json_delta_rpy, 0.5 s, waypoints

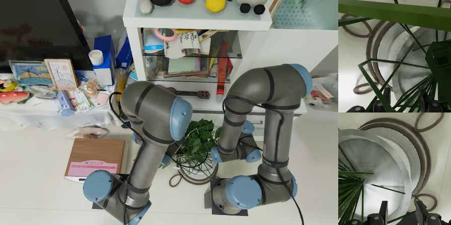R 253 -286 270, -15 23 -96, 7 -97 -24, 40. L 238 -89 270, -7 -25 -96, 7 -97 25, 39. Camera -87 2 1426, 47 2 -88, 4 -100 0

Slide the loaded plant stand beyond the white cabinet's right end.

{"right": {"position": {"x": -1.4, "y": -0.1, "z": 0.2}}, "left": {"position": {"x": 99.5, "y": 156.1, "z": 70.7}, "rotation": {"roll": 5.2, "pitch": 1.5, "yaw": 25.5}}}
